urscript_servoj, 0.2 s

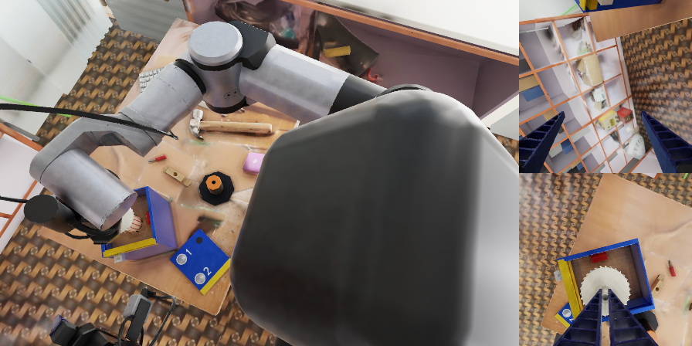R joints -92 -34 65 -84 -72 82 -37, 471 -1 239, 34 11 -93, 32 -95 0, 10. L joints -13 55 -22 -138 9 67 140, 445 221 228, 81 -11 -58, -53 29 -80, 103. Camera 131 17 889, 9 -31 -95, -96 -29 0
servoj([-1.6082, -0.5920, 1.1420, -1.4716, -1.2524, 1.4332, -0.6461]) # right
rq_move(231) # right
servoj([-0.2212, 0.9609, -0.3887, -2.4035, 0.1584, 1.1775, 2.4481]) # left
rq_move(0) # left

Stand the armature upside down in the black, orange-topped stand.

servoj([-1.6562, -0.6022, 1.0785, -1.4665, -1.2860, 1.4987, -0.6627]) # right
rq_move(255) # right
servoj([-0.2965, 1.1377, -0.5452, -2.4046, 0.1131, 1.1102, 2.6182]) # left
